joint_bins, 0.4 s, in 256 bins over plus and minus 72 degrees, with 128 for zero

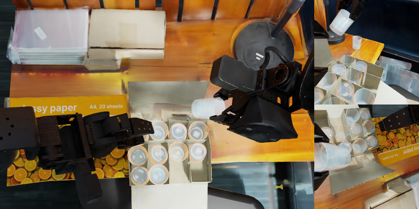R joints -60 -53 85 -120 -50 51 25, 346 -80 199, -2 50 -87, 99 -13 -10, 43. L joints -33 70 -84 -118 -39 -13 -4, 282 79 173, 22 -83 -52, -32 44 -84, 48. Camera 156 39 990, 23 2 -97, 9 -100 0

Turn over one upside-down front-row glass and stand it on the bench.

108 144 139 141 130 173 136 74 130 100 125 105 128 195 62 119
